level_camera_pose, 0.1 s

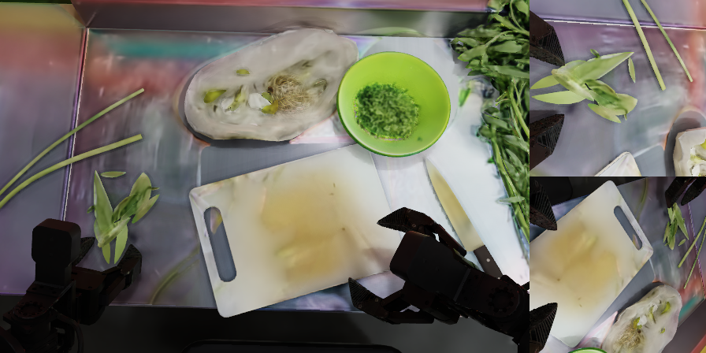R 133 771 108, -51 77 38, 48 -11 87, 83. L -239 876 131, 12 80 58, 98 -1 -19, 58. Camera 890, 0 96 27, 100 0 0
R533693277449577538548489587083 L440719283512580558598499481058

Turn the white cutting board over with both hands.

R527694278448580530535488593082 L440710281515580558598495482060
